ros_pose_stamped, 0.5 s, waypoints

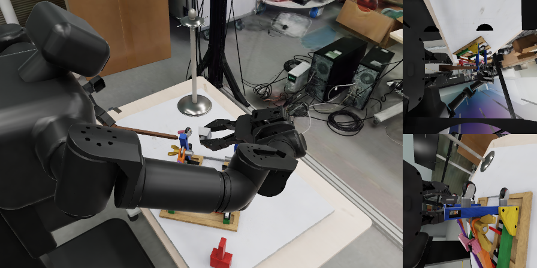R 408 20 196, -51 73 -47, -71 -66 -26, 43. L 185 249 187, 25 -96 -14, -19 -19 96, 22. Camera -52 -630 977, 40 59 -70, 83 -56 0
right_pose: {position: {x: 0.4081, y: 0.0196, z: 0.1958}, orientation: {x: -0.809, y: 0.280, z: 0.418, w: 0.304}}
right_gripper: {position: 0.0432}
left_pose: {position: {x: 0.1854, y: 0.2493, z: 0.1865}, orientation: {x: 0.754, y: 0.008, z: 0.157, w: 0.638}}
left_gripper: {position: 0.0220}

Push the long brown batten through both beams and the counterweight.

right_pose: {position: {x: 0.4036, y: 0.0144, z: 0.1969}, orientation: {x: -0.802, y: 0.279, z: 0.431, w: 0.305}}
right_gripper: {position: 0.0000}
left_pose: {position: {x: 0.1965, y: 0.2374, z: 0.1869}, orientation: {x: 0.752, y: 0.006, z: 0.152, w: 0.642}}
left_gripper: {position: 0.0000}
